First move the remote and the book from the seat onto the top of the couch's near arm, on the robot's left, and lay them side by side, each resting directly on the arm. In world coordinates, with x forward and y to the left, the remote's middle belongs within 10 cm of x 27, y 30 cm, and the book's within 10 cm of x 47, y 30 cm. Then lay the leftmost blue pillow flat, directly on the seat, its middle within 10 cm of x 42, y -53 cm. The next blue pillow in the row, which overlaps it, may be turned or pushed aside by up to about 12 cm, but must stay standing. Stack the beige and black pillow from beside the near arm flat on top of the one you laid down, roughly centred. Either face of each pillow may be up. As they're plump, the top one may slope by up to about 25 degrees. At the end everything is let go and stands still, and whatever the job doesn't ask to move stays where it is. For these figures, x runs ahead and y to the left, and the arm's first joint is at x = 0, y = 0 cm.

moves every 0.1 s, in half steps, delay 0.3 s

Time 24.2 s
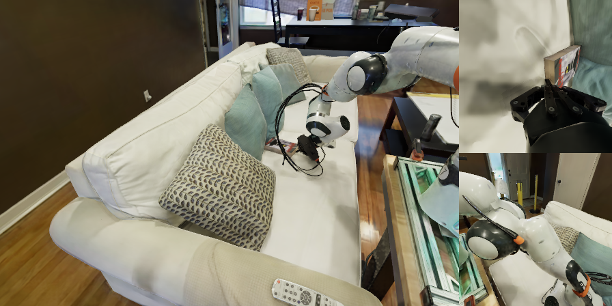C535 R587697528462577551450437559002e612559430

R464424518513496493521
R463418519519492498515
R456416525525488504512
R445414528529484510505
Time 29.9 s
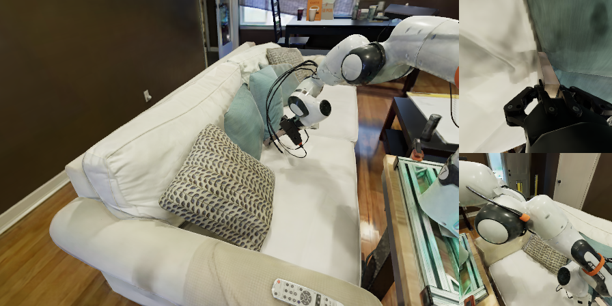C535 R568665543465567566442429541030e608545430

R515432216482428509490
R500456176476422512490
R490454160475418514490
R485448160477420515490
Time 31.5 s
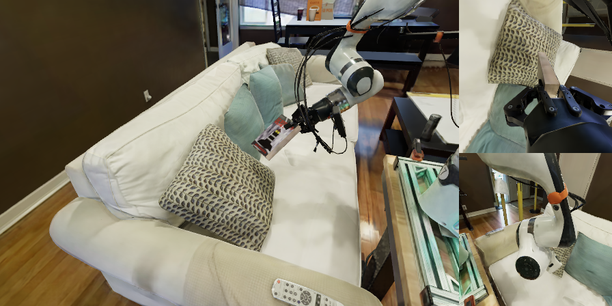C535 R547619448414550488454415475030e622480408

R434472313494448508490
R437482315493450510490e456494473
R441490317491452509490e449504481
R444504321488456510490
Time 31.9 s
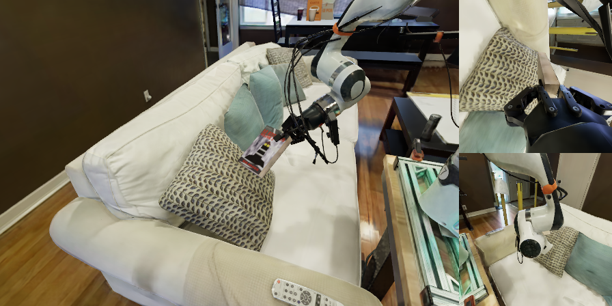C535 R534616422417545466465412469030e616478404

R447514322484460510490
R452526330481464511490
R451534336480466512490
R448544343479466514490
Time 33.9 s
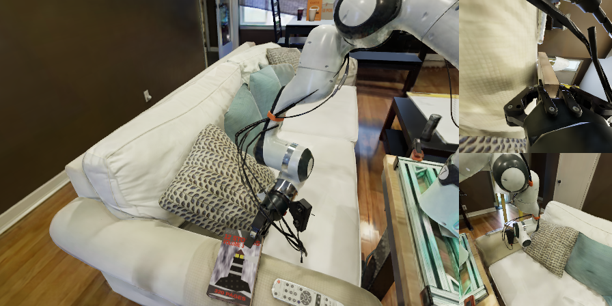C535 R507647346443518420494402482030e581522412

R505486491496494503490
R506486492496494503490
R506486492496494503490
R506486492496494503490
R506486492496494503490
R506486492496494503490
R506486492497494501490
R504488493497494501490
R502492496
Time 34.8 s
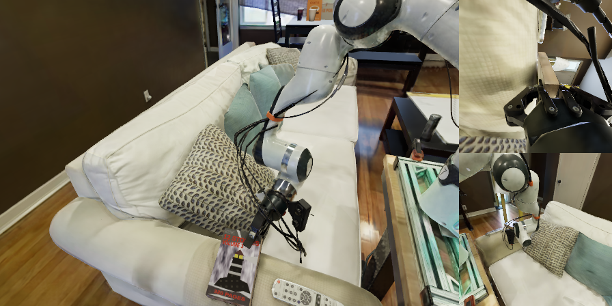C535 R507647346444518419495402482030e580522411

R501492498
R500492500
R500492500
R500492500
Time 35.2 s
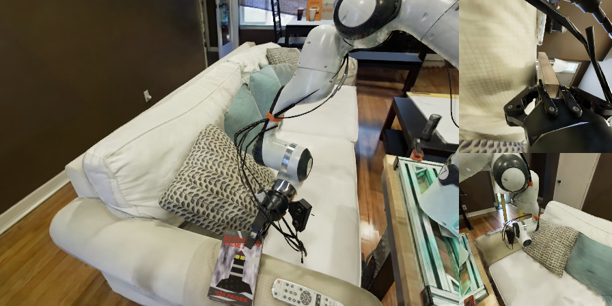C535 R508646345445517418496402482030e580522411

R500494500
R500494500
R500496500
hold
hold
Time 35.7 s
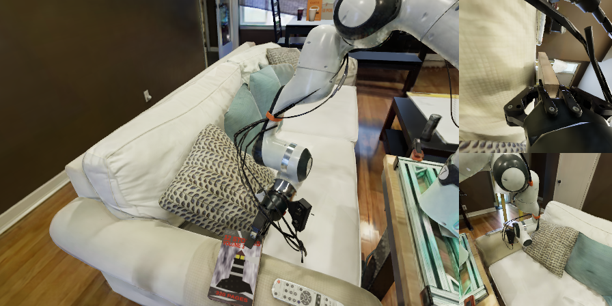C535 R508646345445516418496402483030e580522411

R502496501499500497534
R502496501499500497534
R502496501499500497534
R501498503499500497526
R501500503501500498517
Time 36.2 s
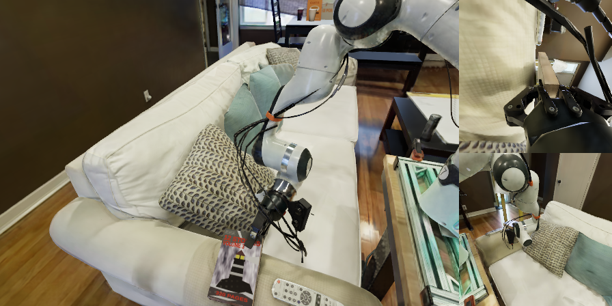C535 R508645345445516418496401483037e580522411

R503502504501500498509
R503502504
R503502504
R503504504
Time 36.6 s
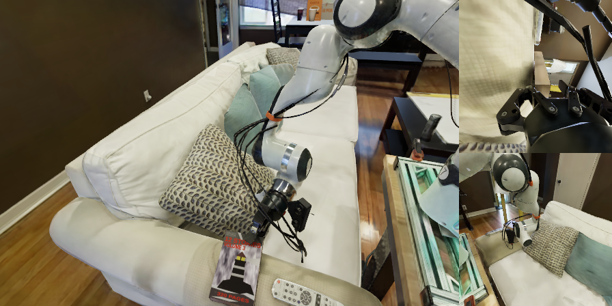C535 R507645345445515418496401484064e580522411

R503504504
R503504504
R503504504
R503504504
R517504524
R531504545
R543500565
R547494576
R548454578
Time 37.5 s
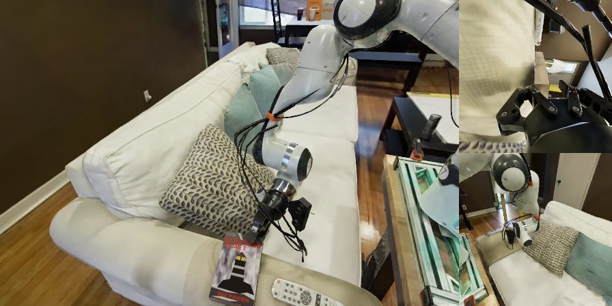C535 R509646346446516417496401483064e581522412

R549418575
R546382573
R541362573
R532370573530492493500
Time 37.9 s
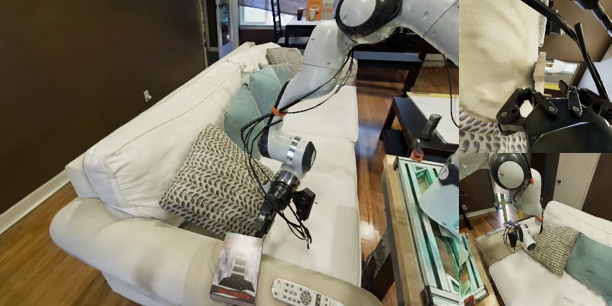C535 R515644358446516417496401484064e585517414

R523386573562482489500
R514402574590472483506
R506412577607468480506
R499418580614466480507
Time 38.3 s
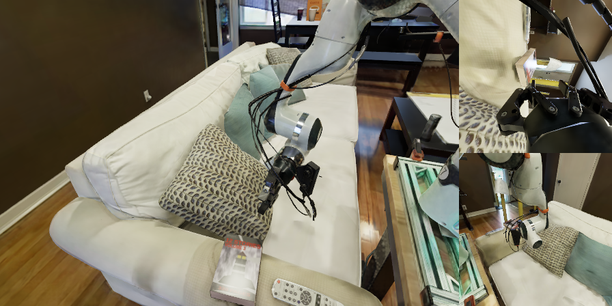C535 R518627371448522418497403476064e592500409

R498422587615466482500
R500432597614466484505
R499440607611468485500
R495452619610468487505
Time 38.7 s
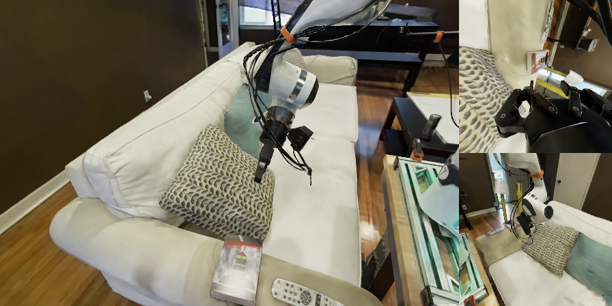C535 R515615384467567433498429430072e598478390

R490464621603470488500
R491478588575478494500
R482486592563470487500
R488496568541476490500
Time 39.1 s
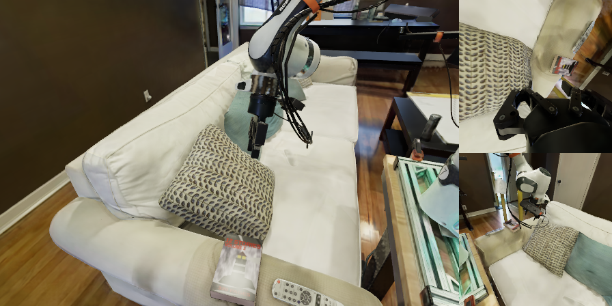C535 R513606401484596477510478403078e603468375

R474494599548466482500
R456500626546454467500
R443506655548442450500
R429520670543438441500
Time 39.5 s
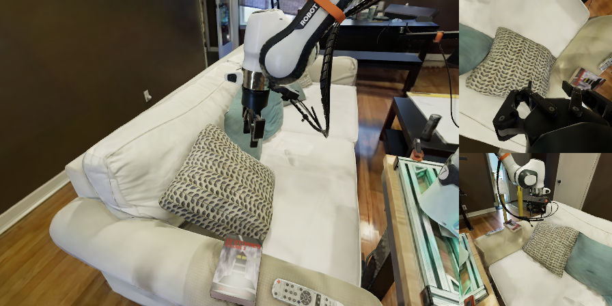C535 R513602413492600504523506403078e602468372

R416534677543436439500
R412550680539434437500
R411558679537432436500
R412560677538432434500
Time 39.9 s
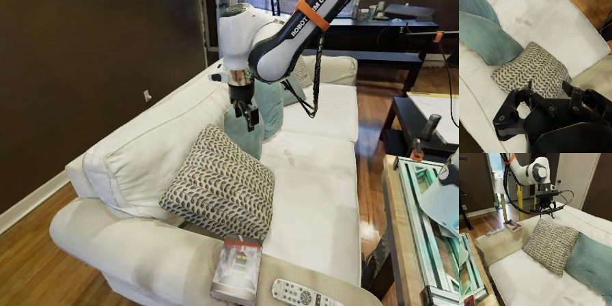C535 R508599436513595530552519417078e592475374

R410560676538434434500
R411558674538434434500
R409558674536434433500
R429550621523452451500
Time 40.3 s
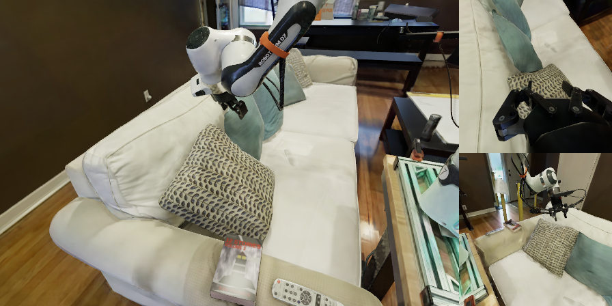C535 R500602463527579556580514442078e576492379

R448546570511470470500
R464536526502484483500
R476526508498490490500
R482522500496492491500
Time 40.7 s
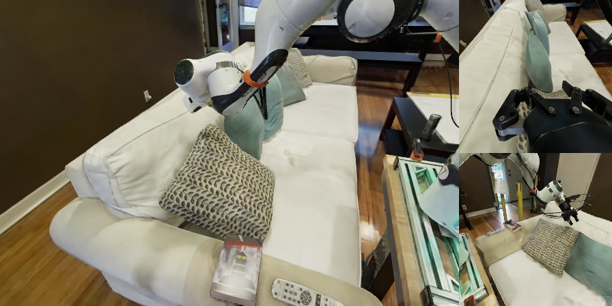C535 R491606484528561574593501464078e566509382

R490524497495494493500
R493530496495494493500
R496534495495494493500
R496534495493494492500
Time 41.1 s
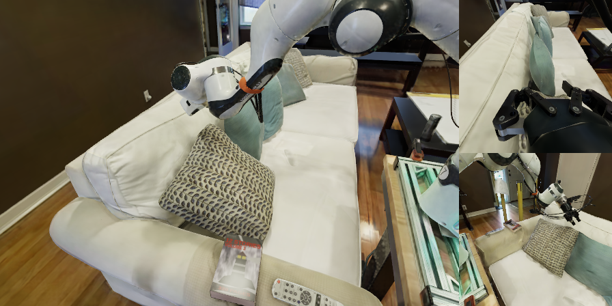C535 R489605485527559576594500466078e565513383

R496534495493494492500
R496534495493494492500
R496534495495496493500
R496534494495496493500
R496532495494496495500
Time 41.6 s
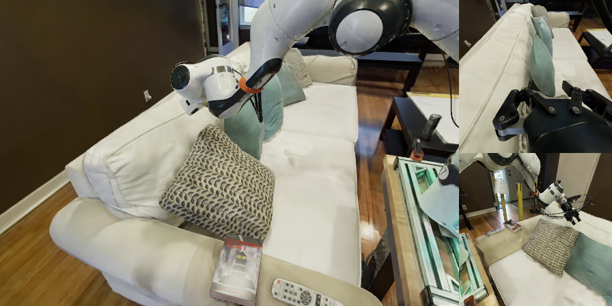C535 R489605485527559576594500466078e565514383

R494526495494496495500
R496522495495496497500
R496522495495498497500
R496522494495498497500
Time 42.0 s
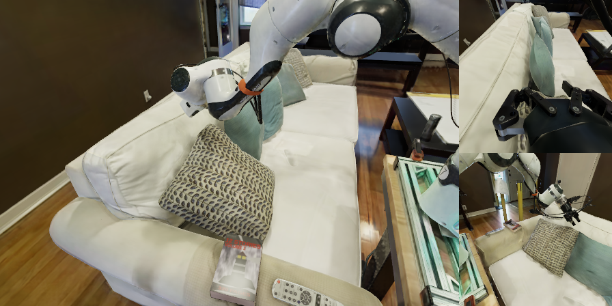C535 R489607485528559576594498467078e564515383

R496522494495498497500
R496522494495498497500
R498524495495498497500
R498524495495498497500
R498522495495498497500
R496518495495498497500
R496516495
R496516495
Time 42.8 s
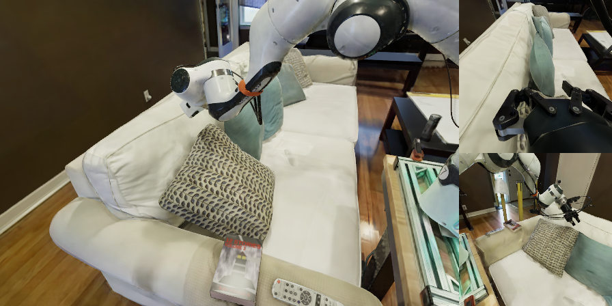C535 R489608485528559576594497467078e564515383

R498516495
R498516495
R498516495
R503538513494498499500
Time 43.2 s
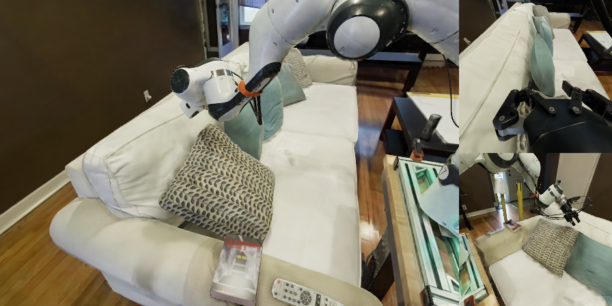C535 R489608485528558576595497468078e564517384

R505560530492496498500
R509578545492494498500
R508592558491494500500
R505588561490492502500
R501580559492492503500
R498568553492494503500
R496558547494494504500
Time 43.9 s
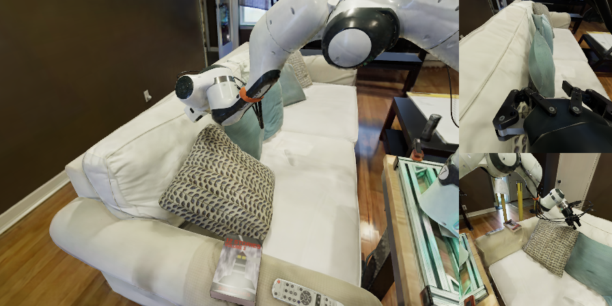C535 R492616492529559576595495468078e564522387

R496556543494496504500
R498556544493496505500
R495548531493496505500
R492538520493496505500
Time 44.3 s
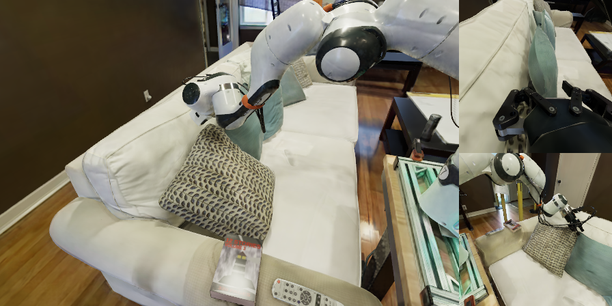C535 R494623499528558576595494469078e564529391

R490528511491496504460
R487522504491496504460
R490520502491496504460
R492522503491496504460
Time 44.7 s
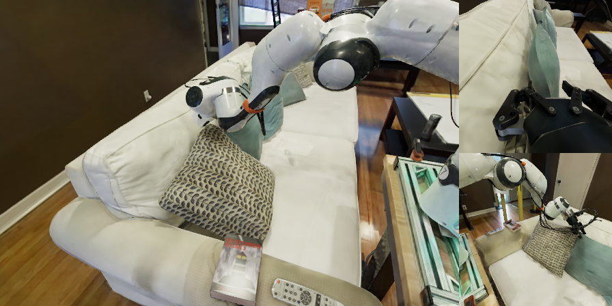C535 R495626502528558576595494469075e565533393

R495524502492496503460
R495524502492496503460
R496524503491498504461
R495524502491498504468
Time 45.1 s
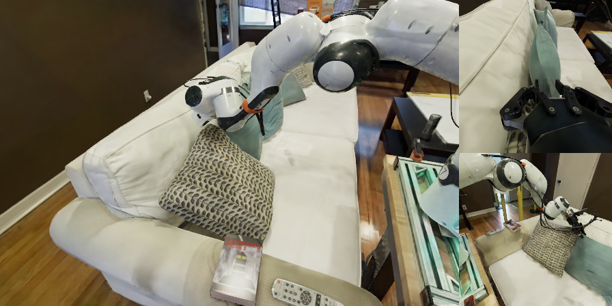C535 R494625502528558576595494470039e565534393

R495524502491498504469
R495524502492496503469
R496522503492496503490
R496522503492496503490
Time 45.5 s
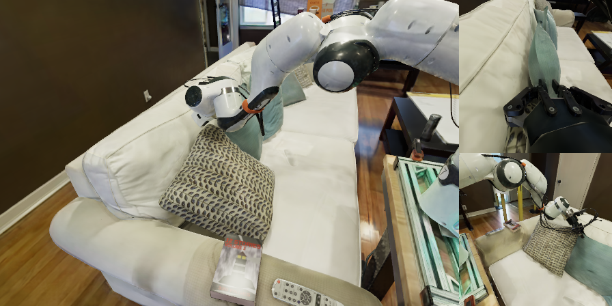C535 R494626502528559576595494470031e565533394

R496522503492496503490
R496522503494498504490
R509492518482496509490
R522460536475494514490
R537430550466494518490
R550408557462494521490
R556396544458494521490
R555392528458492521490
R555384499448484523490
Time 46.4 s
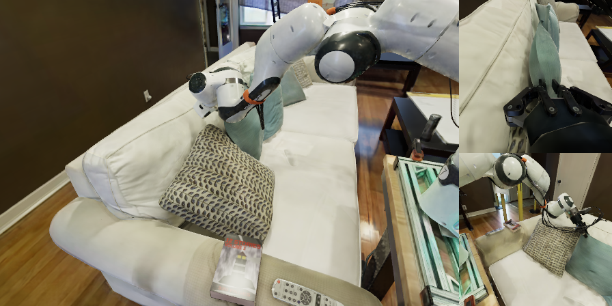C535 R497618510524567570596496472031e569527398

R554374474441476524490
R560364445434466527490
R564356423431460530490e645340516
R582366396439466527490e647336490
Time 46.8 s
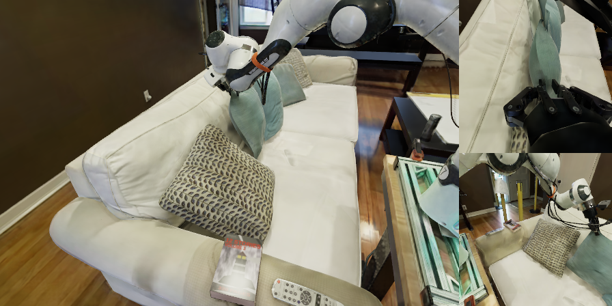C535 R505603519514583555597500476030e581512406

R599378378450474524490
R615398363459480519490
R628414352465484516490
R647426362470494514490
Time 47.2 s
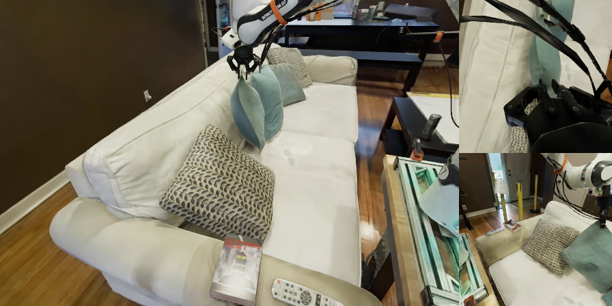C535 R515583514493596528599510489029e598494409

R663430375474504511490
R676440402481524511490
R683448423488542510490
R685456442494554508490
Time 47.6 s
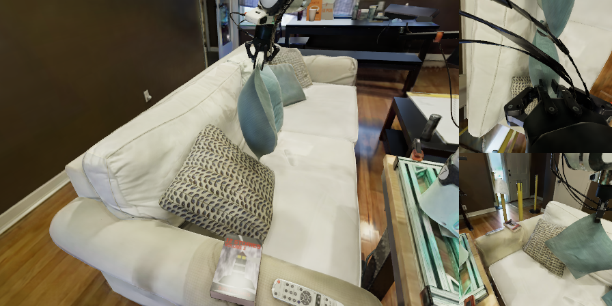C535 R532573500483598511598518490028e613478401

R683462454496560507490
R627470462499546506490
R571478467502530505490
R523484469504516505490
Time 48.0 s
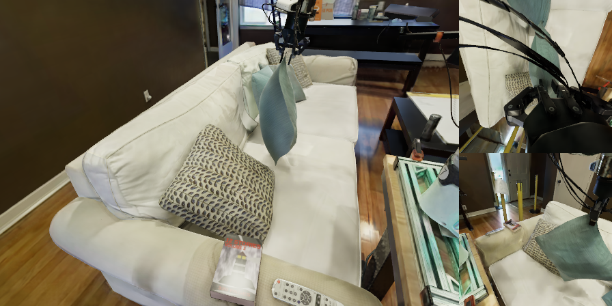C535 R559567495482598507593520468028e623468390

R498488474504510505490
R495490479504508505490
R495488484503508504490
R495486484503506504490
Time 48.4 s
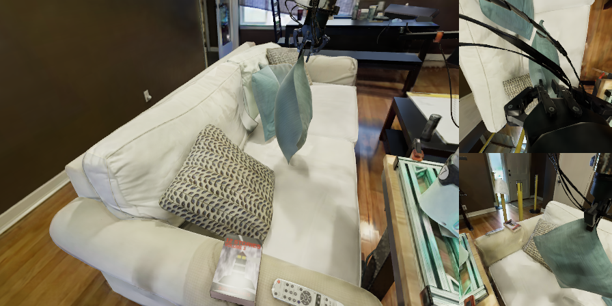C535 R569566493482598509589520459028e626464384

R494486486503506504490
R494486486503506504490
R494486486503506504490
R494486486503506504490
R494486486503506504490
R496486487504506502490
R499490488
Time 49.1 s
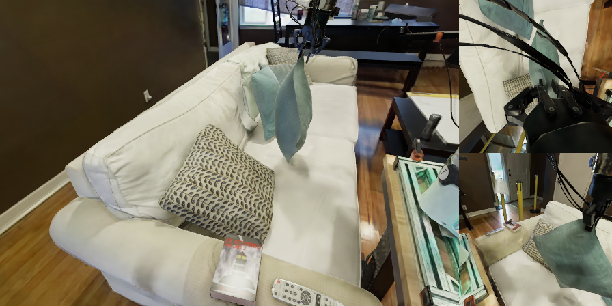C535 R569566493482598509588520458028e626464383

R502494492
R502498496
hold
hold
